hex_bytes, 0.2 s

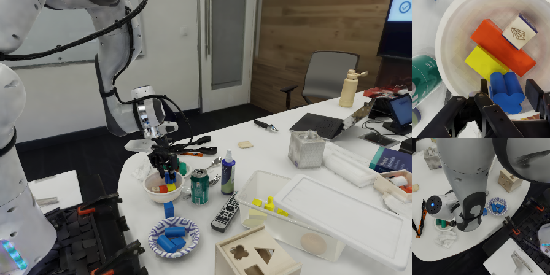R -152 566 830, 21 97 -15, -78 26 57, 50. Camera 628, 0 44 90, 100 1 0

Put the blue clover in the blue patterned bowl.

8008008008008008007A9
